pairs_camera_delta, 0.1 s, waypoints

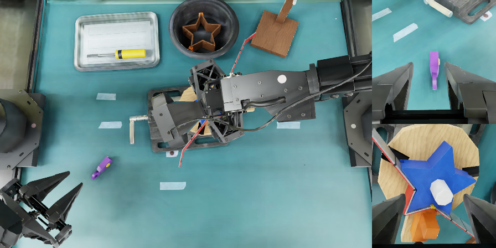R 52 -41 578, -8 -1 100, -39 -92 -4, 58. L -240 121 568, 54 -58 61, 79 60 -14, 33. Camera 674, -2 -23 -97

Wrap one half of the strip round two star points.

R: position x=-3 y=+17 z=-26 rotation rx=-2.4 ry=+1.9 rz=+9.5 grip=-9 | L: position x=+1 y=+0 z=+0 rotation rx=-0.2 ry=+0.0 rz=+0.1 grip=+1
